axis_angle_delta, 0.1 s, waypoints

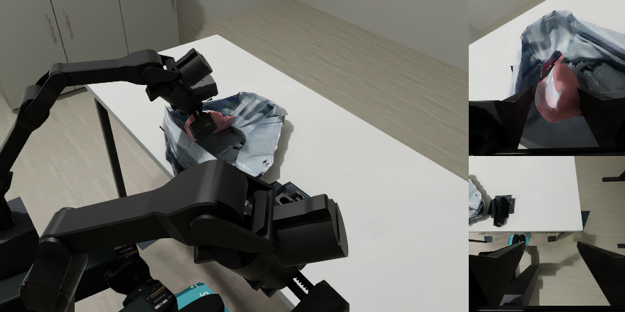R 322 -462 239, 53 2 -85, 1 -100 -2, 86. L 537 106 111, 61 16 -78, -13 -94 -31, 61. Camera 58 -688 742, 45 62 -64, 81 -59 0

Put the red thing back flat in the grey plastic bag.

right position: 0.1 0.0 0.0; rotation: 0.29 -0.25 -0.92 0.8
left position: 0.9 -1.0 -1.1; rotation: 0.22 0.97 -0.14 1.3; gripper: 6.1
